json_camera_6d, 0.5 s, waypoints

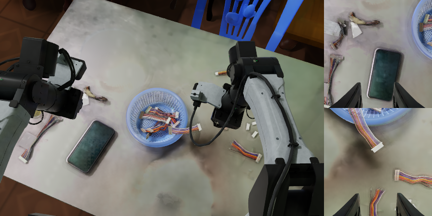R 152 26 788, -17 39 90, 33 -84 43, 38. L -220 -13 728, 11 8 99, 95 28 -13, 34. Camera 872, 0 -42 -91
{"right": {"position": [0.152, 0.026, 0.788], "rotation": [-0.927, -0.374, -0.015, 0.333, -0.842, 0.425], "gripper": 0.038}, "left": {"position": [-0.220, -0.013, 0.728], "rotation": [0.284, -0.958, 0.041, 0.952, 0.277, -0.126], "gripper": 0.034}}

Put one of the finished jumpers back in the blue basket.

{"right": {"position": [0.117, 0.027, 0.832], "rotation": [-0.985, 0.158, -0.065, -0.170, -0.881, 0.441], "gripper": 0.038}, "left": {"position": [-0.220, -0.013, 0.728], "rotation": [0.284, -0.958, 0.043, 0.953, 0.277, -0.125], "gripper": 0.034}}
